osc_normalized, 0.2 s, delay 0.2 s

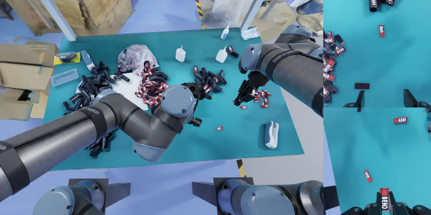R 384 -334 103, -41 35 -84, 83 -23 -50, 13. L 304 -93 120, 19 -17 -97, -49 -87 6, 57. Camera 82 -2 761, 39 0 -92, -1 -100 0

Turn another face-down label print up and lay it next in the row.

[0.007, -0.011, -0.106, -0.131, -0.173, 0.138, 1.00, 0.022, 0.029, -0.146, 0.001, 0.005, -0.020, -0.62]
